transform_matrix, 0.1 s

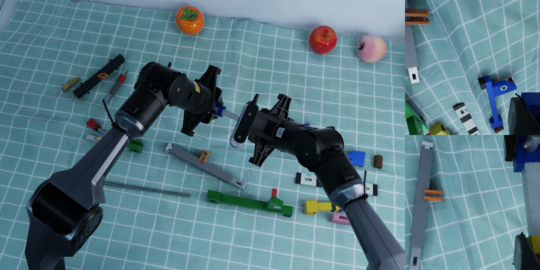R 398 -39 219, 48 45 -75, 87 -28 40, 18. L 427 45 213, 30 -37 -88, 87 -27 41, 24. Camera -5 3 1022, 41 6 -91, 15 -99 0
right matrix: 0.032 0.874 0.485 0.398 0.849 -0.280 0.448 -0.039 0.527 0.397 -0.751 0.219; gripper: 0.018
left matrix: 0.389 0.871 0.299 0.427 0.888 -0.267 -0.374 0.045 -0.246 0.411 -0.878 0.213; gripper: 0.024

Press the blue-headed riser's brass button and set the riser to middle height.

right matrix: 0.034 0.874 0.485 0.398 0.843 -0.286 0.456 -0.038 0.537 0.393 -0.746 0.219; gripper: 0.000
left matrix: 0.399 0.865 0.306 0.431 0.892 -0.288 -0.348 0.051 -0.213 0.411 -0.886 0.214; gripper: 0.000
